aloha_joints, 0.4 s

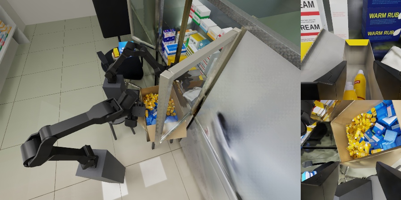R joints 38 73 60 -33 -14 56, 255 -51 201, 38 60 -70, -7 -74 -67, 43. L joints -9 128 77 32 -21 -7, 601 273 94, 92 22 -31, 23 -97 -1, 32. Camera 333 -430 824, -2 56 -83, 100 4 0
[-0.158, 2.236, 1.341, 0.555, -0.375, -0.118, 0.37, 0.668, 1.274, 1.046, -0.581, -0.240, 0.977, 0.51]

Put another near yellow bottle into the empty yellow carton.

[-0.162, 2.213, 1.317, 0.556, -0.378, -0.118, 0.38, 0.668, 1.273, 1.046, -0.581, -0.240, 0.977, 0.51]
